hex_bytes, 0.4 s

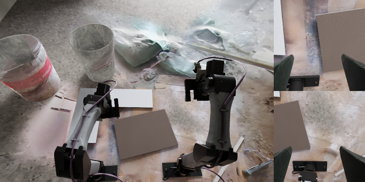R 296 652 394, -3 88 47, 100 0 5, 87. L -146 804 357, 7 95 29, 99 -11 13, 87. Camera 950, 1 83 56, 100 -1 0

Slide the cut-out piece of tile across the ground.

8008008008008008000007208D9A827C6735745000
